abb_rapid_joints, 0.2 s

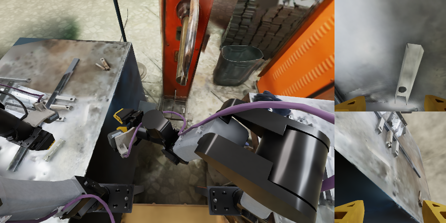R joints 56 113 38 62 -15 -63, 230 185 90, 32 92 -21, 54 1 84, 48. L joints 50 92 60 -57 -5 68, 167 448 64, -5 7 -100, -31 -95 -6, 46. Camera 48 7 539, 45 2 -89, 2 -100 -1
T_ROB_R: MoveAbsJ [55.8,112.7,37.9,61.9,-15.0,-62.9], vmax, fine, tool0;
T_ROB_R: g_MoveTo 47.8;
T_ROB_L: MoveAbsJ [49.7,92.1,60.3,-56.7,-4.9,67.8], vmax, fine, tool0;
T_ROB_L: g_MoveTo 45.6;

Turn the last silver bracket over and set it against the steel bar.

T_ROB_R: g_MoveTo 47.9;
T_ROB_L: MoveAbsJ [51.8,89.4,61.1,-61.4,-0.6,78.5], vmax, fine, tool0;
T_ROB_L: g_MoveTo 46.1;
